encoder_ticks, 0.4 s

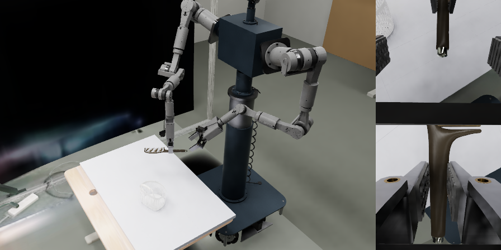R joints -53 114 75 -66 5 96 71, 438 -27 177, 0 0 -100, -51 -86 0, 15. L joints 88 111 -32 -91 39 57 -52, 352 28 207, 65 -37 -66, -50 -87 0, 81. Torso joints 167. Base. Camera 1137 1253 1327, -44 -70 -56, -85 53 0
1445,3345,2905,1301,2106,3137,2853,15,3044,3309,1679,1018,2492,2695,1461,81,167,0,0,2048

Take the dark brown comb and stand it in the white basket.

1453,3340,2898,1310,2120,3134,2859,0,3043,3309,1679,1018,2492,2696,1462,81,167,0,0,2048
